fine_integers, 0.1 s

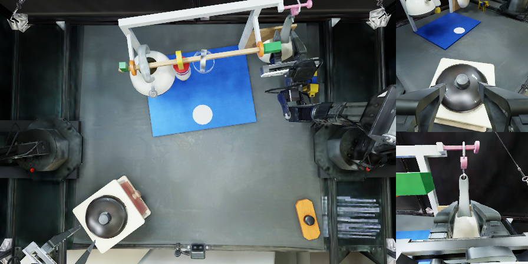R 312 -239 162, 98 15 13, 15 -99 -1, 30. L -221 285 185, 61 -60 -52, -70 -71 -1, 46. Camera 3 -10 870, 6 1 -100, 0 -100 -1
31217,-23942,16244,-19952,-1417,-22658,2973,-22084,28451,18508,22711,-9309,12874,4608

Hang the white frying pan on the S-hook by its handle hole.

31779,-24084,16165,-19226,-1344,-23358,1380,-22072,28455,18496,22698,-9305,12890,4690
